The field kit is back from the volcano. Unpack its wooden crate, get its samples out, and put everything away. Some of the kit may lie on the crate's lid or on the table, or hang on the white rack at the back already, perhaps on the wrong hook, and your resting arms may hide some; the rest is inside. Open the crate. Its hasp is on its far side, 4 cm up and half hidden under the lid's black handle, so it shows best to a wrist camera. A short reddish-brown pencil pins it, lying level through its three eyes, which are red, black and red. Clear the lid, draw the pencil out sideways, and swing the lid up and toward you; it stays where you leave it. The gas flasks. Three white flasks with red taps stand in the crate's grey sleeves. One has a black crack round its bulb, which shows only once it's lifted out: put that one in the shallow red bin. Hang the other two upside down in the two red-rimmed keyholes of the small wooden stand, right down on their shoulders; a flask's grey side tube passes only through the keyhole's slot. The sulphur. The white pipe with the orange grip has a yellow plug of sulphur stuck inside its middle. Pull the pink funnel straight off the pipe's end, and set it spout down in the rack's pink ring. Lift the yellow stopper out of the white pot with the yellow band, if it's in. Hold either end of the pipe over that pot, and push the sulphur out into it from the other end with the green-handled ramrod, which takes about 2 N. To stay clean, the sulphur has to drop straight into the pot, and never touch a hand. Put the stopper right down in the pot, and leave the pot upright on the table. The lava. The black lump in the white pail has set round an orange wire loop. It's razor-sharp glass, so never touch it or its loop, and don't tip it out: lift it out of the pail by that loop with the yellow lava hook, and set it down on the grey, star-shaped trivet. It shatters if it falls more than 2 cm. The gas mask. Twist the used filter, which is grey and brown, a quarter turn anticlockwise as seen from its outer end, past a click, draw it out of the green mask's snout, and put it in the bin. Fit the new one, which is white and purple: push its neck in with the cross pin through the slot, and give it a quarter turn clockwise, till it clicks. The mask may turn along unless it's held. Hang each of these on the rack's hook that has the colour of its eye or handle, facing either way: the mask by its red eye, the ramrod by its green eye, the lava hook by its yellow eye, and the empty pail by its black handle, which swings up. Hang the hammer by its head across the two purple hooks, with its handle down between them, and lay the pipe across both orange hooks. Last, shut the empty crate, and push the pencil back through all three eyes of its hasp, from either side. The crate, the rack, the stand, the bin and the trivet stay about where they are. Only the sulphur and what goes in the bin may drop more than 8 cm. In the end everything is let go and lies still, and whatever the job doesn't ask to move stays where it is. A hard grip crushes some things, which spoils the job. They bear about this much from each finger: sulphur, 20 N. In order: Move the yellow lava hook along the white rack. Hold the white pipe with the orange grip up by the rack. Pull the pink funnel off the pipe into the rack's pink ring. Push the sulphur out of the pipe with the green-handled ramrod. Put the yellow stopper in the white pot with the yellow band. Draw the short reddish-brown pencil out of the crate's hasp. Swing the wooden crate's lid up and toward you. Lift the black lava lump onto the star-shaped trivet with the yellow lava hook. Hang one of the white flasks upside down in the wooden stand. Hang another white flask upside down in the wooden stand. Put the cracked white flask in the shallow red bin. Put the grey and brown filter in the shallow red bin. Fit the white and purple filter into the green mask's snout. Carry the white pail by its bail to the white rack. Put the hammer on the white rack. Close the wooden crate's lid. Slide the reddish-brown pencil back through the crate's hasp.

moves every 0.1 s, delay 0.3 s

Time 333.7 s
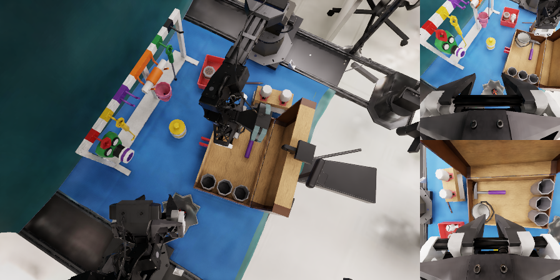C575 R525676309539592503471516406020 L470655258500570571600499501059

R492531496518495508500
R494533495518495509500
R496534496518495510500
R499518496510496506500
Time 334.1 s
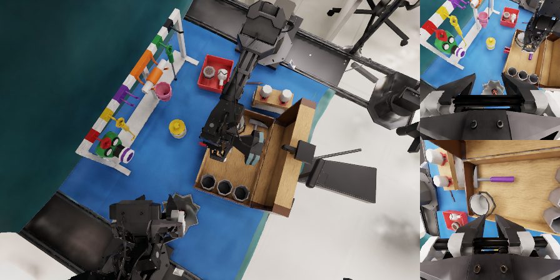C575 R519692308528590534474541412020 L470655258500570571600499501059

R501501497502498503500
R500490497
R500489498
R501489497497501499500
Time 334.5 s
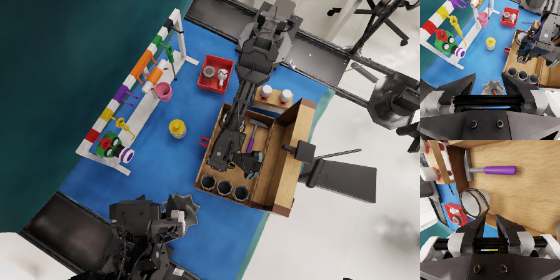C575 R518706308517583553474555421020 L470655258500570571600499501059

R501488498
R501489498
R500491499
R500491499
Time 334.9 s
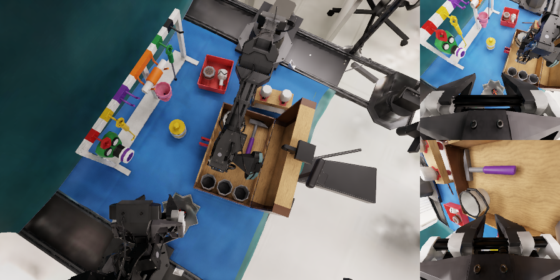C575 R518705307516583553474555421020 L470655258500570571600499501059

R500493499
R499496500
R499498500
hold
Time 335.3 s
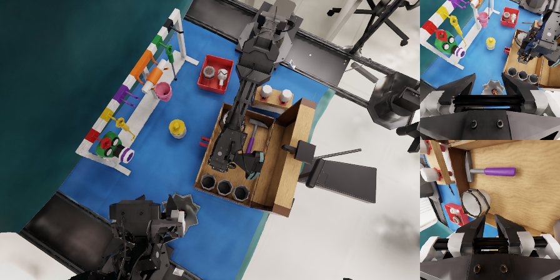C575 R518704307517584552474554420020 L470655258500570571600499501059

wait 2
R500505503
R501511506
R503515510
R503517511
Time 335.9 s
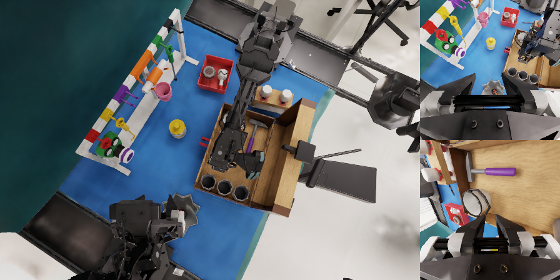C575 R518703307517584551474554420020 L470655258500570571600499501059

R503517511
R503515510
R503513509
R502509506
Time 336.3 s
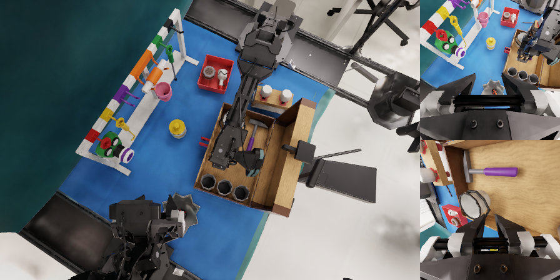C575 R519707309517585550474553419020 L470655258500570571600499501059

R501508506
R502509506
R502510507
R502510507
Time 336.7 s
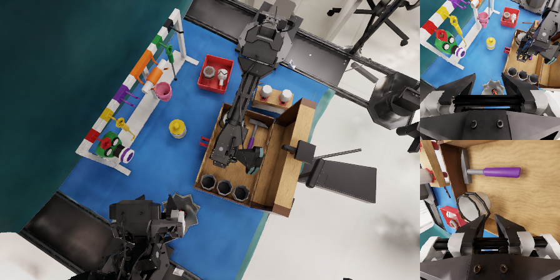C575 R519710311517585550473553419020 L470655258500570571600499501059

R501508506
R501505505
R501504504
R500504504
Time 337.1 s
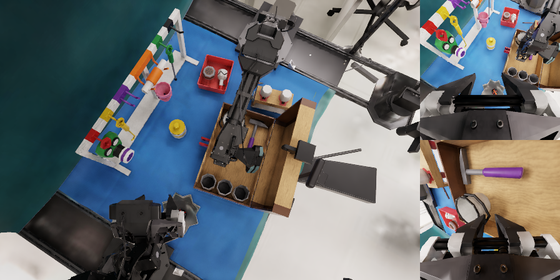C575 R520712312517585550473553419020 L470655258500570571600499501059

R500503503
R500503503
R500502503
R501503502
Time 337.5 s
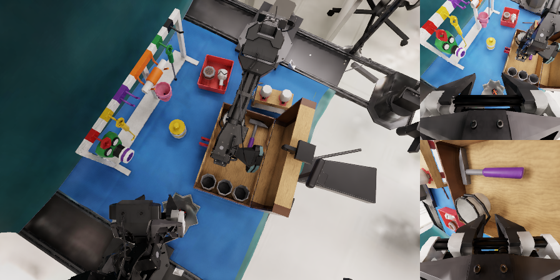C575 R520713313517585550473553419020 L470655258500570571600499501059

hold
hold
hold
hold
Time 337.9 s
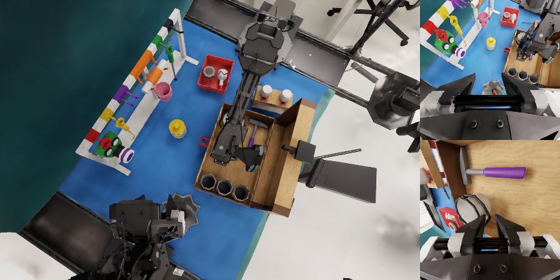C575 R520713313517584551474553420020 L470655258500570571600499501059

R500500500500500500489
R500500500500500500489
R500500500500500500494
hold
hold
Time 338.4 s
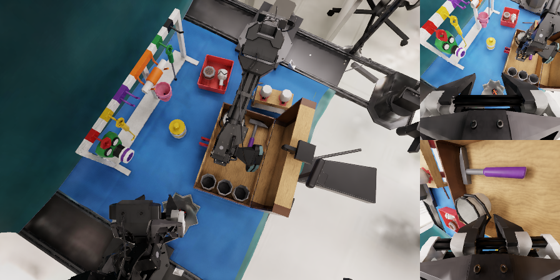C575 R520713313517584551474554420015 L470655258500570571600499501059

hold
R500500500
R500497500
R500497500
R500498500
R500498500
hold
R500498499
hold
R500491499
R500485500
R501480501
R500478501
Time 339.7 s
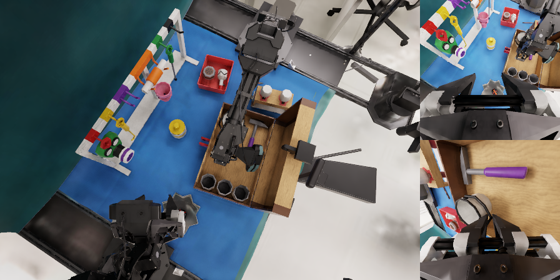C575 R520713314517584551474554420009 L470655258500570571600499501059

R501479503
R501480505498500501500
R503482508495500502500
R504484510492500503500
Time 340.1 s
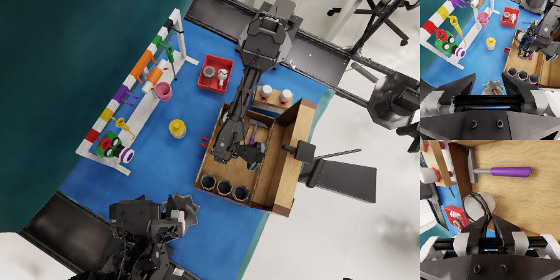C575 R520708314517584551474554420009 L470655258500570571600499501059

R504488511491500503500
R504490512491500503500
R505493512487500505500
R505495511482500506500
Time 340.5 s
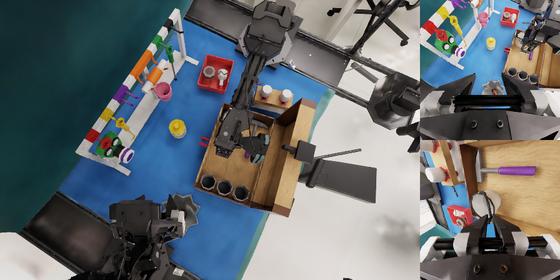C575 R521701317515588545473548416009 L470655258500570571600499501059

R502498507487500505500
R502501506489501504500
R503503507490501503500
R502503507488501504500
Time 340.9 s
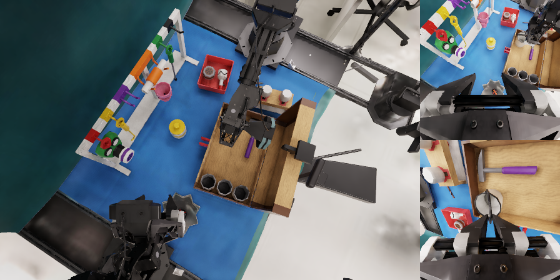C575 R522698321510594532471533410009 L470655258500570571600499501059

R502502505491501503500
R502504505491501503500
R502504506490501503500
R502505506488501504500
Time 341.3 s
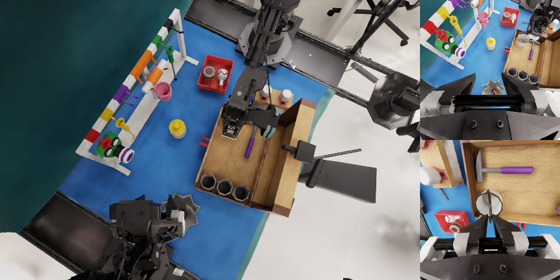C575 R523696323505598517470518406009 L470655258500570571600499501059

R501505504492501502500
R501506501496501501500
R500507501
R500507500
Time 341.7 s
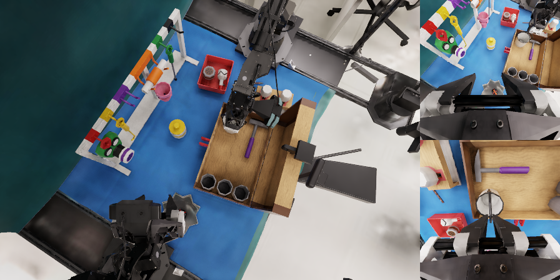C575 R524696325500600504470504405009 L470655258500570571600499501059

R500507500
R500506500
R500505500
R500505500
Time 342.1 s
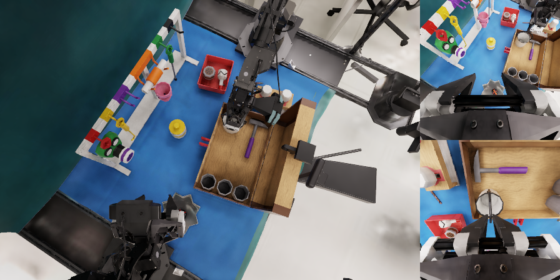C575 R524696326499600499470499405009 L470655258500570571600499501059

R500505500
R500504500
hold
hold
hold
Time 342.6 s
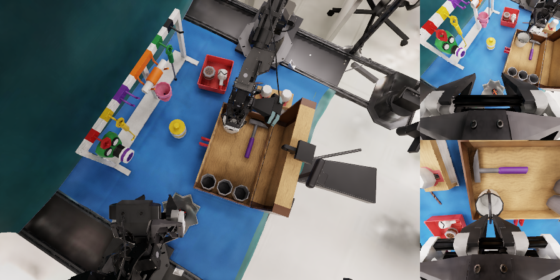C575 R524696326499600500469500405009 L470655258500570571600499501059

hold
R500500500500500499491
R500500500500499500491
hold
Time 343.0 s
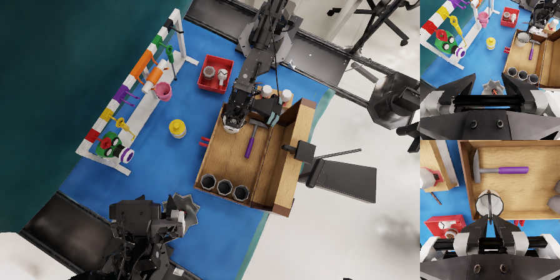C575 R524697326499600500469500405009 L470655258500570571600499501059

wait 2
R499487500
R500476500
R499466498
R499459496
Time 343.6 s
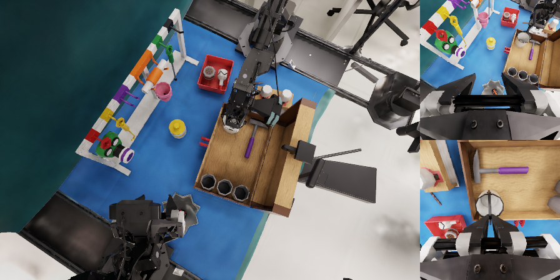C575 R524697326500600501469501405004 L470655258500570571600499501059

R499458496
R498458497
R499470497
R499481497
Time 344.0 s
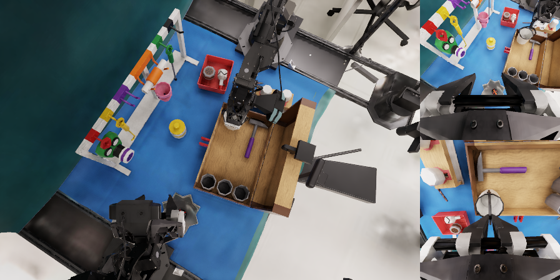C575 R525690326501600503469503405004 L470655258500570571600499501059

R499489498
R499490498
R498490497
R498491497
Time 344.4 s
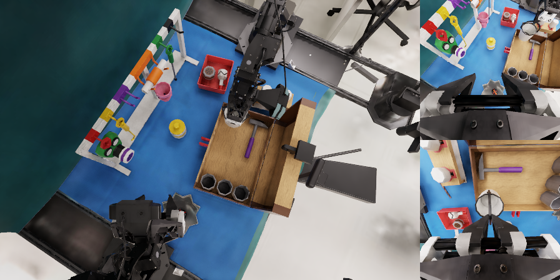C575 R525682326501600503469503405004 L470655258500570571600499501059

R499493498
R500495499
R501498499
hold
